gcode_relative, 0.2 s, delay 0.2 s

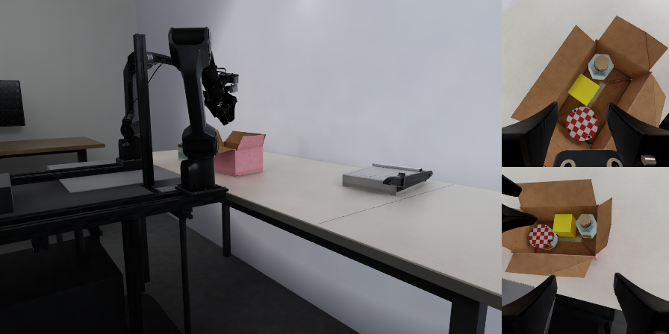R 185 -129 232, 45 23 -86, 21 -97 -15, 72. L 296 19 205, 34 -27 -90, -78 -62 -11, 60. Camera -471 -1174 271, 58 79 -18, 80 -60 -1

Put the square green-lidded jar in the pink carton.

T1 G91 G1 X0.0 Y0.0 Z0.0 A0.0 B0.0 C0.0 S72.0
T2 G91 G1 X-3.6 Y26.2 Z-1.1 A1.5 B0.2 C-2.2 S69.3
